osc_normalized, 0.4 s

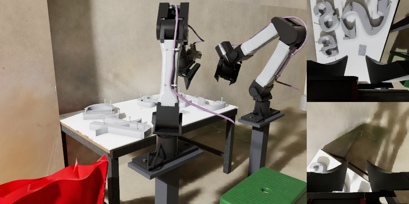R 278 -412 104, 53 -71 -47, -85 -48 -23, 60. L 276 -76 132, 20 -55 -81, -98 -13 -15, 62. Camera -538 835 378, 71 -65 -26, -67 -74 0

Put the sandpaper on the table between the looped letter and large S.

[-0.095, -0.276, 0.145, -0.003, -0.041, -0.268, -0.38, -0.016, -0.010, -0.109, 0.177, 0.063, -0.036, -0.44]
